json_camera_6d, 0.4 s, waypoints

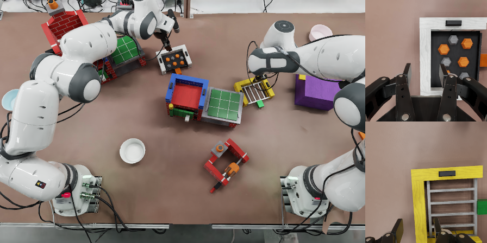R 359 -231 1114, -1 33 95, 31 90 -31, 48. L -77 -410 1182, 25 25 94, 30 90 -31, 48. Camera 1063, 0 -32 -95
{"right": {"position": [0.359, -0.231, 1.114], "rotation": [0.951, -0.289, 0.107, 0.309, 0.900, -0.308], "gripper": 0.048}, "left": {"position": [-0.077, -0.410, 1.182], "rotation": [0.922, -0.359, -0.147, 0.301, 0.900, -0.314], "gripper": 0.048}}

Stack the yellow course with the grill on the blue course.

{"right": {"position": [0.359, -0.226, 1.140], "rotation": [0.951, -0.292, 0.104, 0.310, 0.898, -0.311], "gripper": 0.048}, "left": {"position": [-0.071, -0.404, 1.202], "rotation": [0.922, -0.359, -0.147, 0.300, 0.900, -0.316], "gripper": 0.048}}
